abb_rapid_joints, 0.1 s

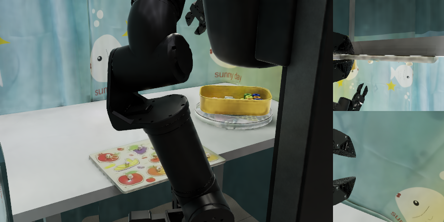R joints -23 -20 29 -112 -79 -16 -78, 593 -217 273, 79 -24 -57, -62 -36 -70, 37. L joints 41 35 -49 -68 123 -21 -87, 25 223 5, 94 -35 0, 0 0 100, 7. Camera -656 650 465, 81 -48 -34, -51 -86 0
T_ROB_R: MoveAbsJ [-22.9,-20.1,28.5,-112.3,-79.0,-16.4,-78.1], vmax, fine, tool0;
T_ROB_R: g_MoveTo 37.0;
T_ROB_L: MoveAbsJ [40.5,34.9,-48.9,-67.8,123.0,-20.7,-86.8], vmax, fine, tool0;
T_ROB_L: g_MoveTo 7.0;

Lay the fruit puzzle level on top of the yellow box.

T_ROB_R: g_MoveTo 38.1;
T_ROB_L: MoveAbsJ [43.7,37.7,-48.3,-74.1,122.7,-23.2,-85.4], vmax, fine, tool0;
T_ROB_L: g_MoveTo 0.0;
